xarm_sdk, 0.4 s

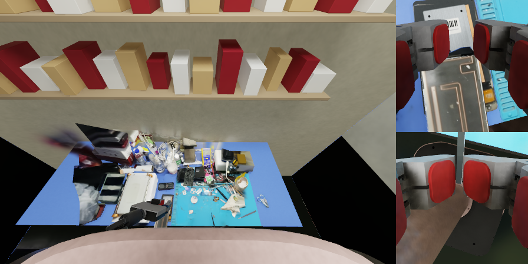R 155 -98 49, 18 23 -96, 23 -95 -19, 7. L 310 204 49, 40 -19 -90, -24 -97 11, 30. Base. Camera 79 0 992, 66 0 -75, 0 -100 0
right.set_servo_cartesian([154.7, -98.1, 49.2, -168.7, -13.0, 11.0])
right.set_gripper_position(57)
left.set_servo_cartesian([310.0, 204.0, 48.8, 173.3, -25.4, -10.9])
left.set_gripper_position(238)
base.move(0.0, 0.0, 0.0)

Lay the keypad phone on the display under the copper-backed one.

right.set_gripper_position(51)
left.set_servo_cartesian([342.6, 207.7, 60.4, 176.6, -23.3, -32.8])
left.set_gripper_position(408)
